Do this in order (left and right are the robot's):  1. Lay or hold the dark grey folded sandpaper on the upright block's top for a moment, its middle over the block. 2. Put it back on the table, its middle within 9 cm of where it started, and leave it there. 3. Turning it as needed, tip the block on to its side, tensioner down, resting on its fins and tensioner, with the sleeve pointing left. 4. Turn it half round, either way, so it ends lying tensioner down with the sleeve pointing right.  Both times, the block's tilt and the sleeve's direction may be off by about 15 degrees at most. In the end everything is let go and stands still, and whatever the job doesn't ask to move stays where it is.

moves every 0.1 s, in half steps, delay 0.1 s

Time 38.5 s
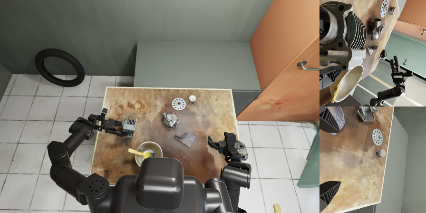C564 R586776338482559579597500522094e581764217 L453790345596522481492458410052e384728285

L510498507499496490490
L508498508500496492490
L508498506500498494490
L504502502
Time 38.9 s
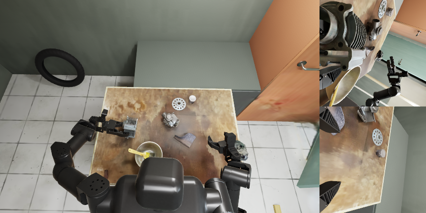C564 R586776338482559579597500522094e581764217 L454791346597517483492457410052e386731286

L504508502
L504508500
L502506500
L500504498
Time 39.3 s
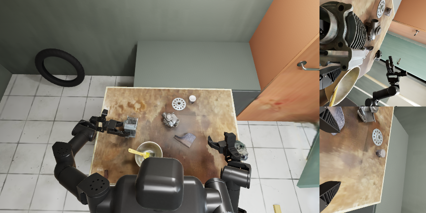C564 R586776338482559579597500522094e581764217 L455791346597515483491458410052e387732286

L502504498
L502504498
L500506498
L500506498
L502504498
L500506500498500500518
L500506500498500500518
L480502503500500500516
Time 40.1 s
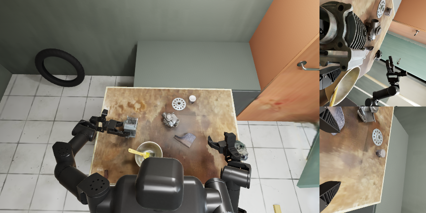C564 R586776338482559579597500522094e581764217 L455792346597515483491458410057e387733286

L462492508502500500508
L445490513
L437488516
L431482520500496504500
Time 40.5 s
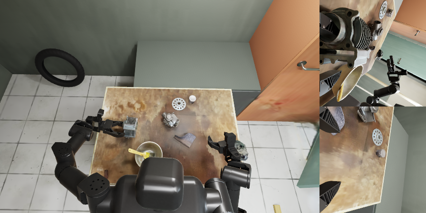C564 R586776338482559579597500522094e581764217 L446791347597515482491457410069e387733287

L433478520498494506500
L449480515498494504500
L473474512495488514525
L484462509489482525525
